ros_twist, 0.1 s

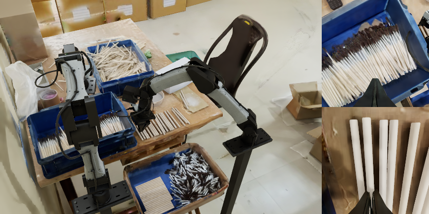R 287 65 16, -1 20 -98, 3 -98 -20, 5. L 314 268 271, 36 -17 -91, -43 -90 0, 0. Camera -587 363 981, 68 -31 -67, -42 -91 0

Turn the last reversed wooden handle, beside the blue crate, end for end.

right_twist: {linear: {x: -0.006, y: -0.003, z: -0.029}, angular: {x: -0.05, y: 0.04, z: 0.00}}
right_gripper: {position: 0.000}
left_twist: {linear: {x: 0.000, y: 0.000, z: 0.000}, angular: {x: 0.00, y: 0.00, z: 0.00}}
left_gripper: {position: 0.000}
